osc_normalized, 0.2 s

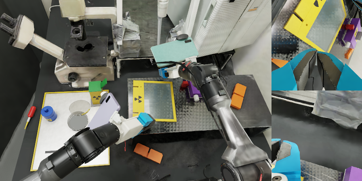R 463 -211 198, 64 10 -77, 16 -99 0, 0. L 240 -117 201, 39 -60 -70, 37 -59 71, 0. Camera -3 10 856, 50 -12 -86, -14 -99 6

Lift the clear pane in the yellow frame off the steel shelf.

[-0.002, 0.000, 0.000, 0.000, 0.000, 0.000, 1.00, -0.003, -0.004, 0.001, 0.000, 0.000, 0.000, 1.00]
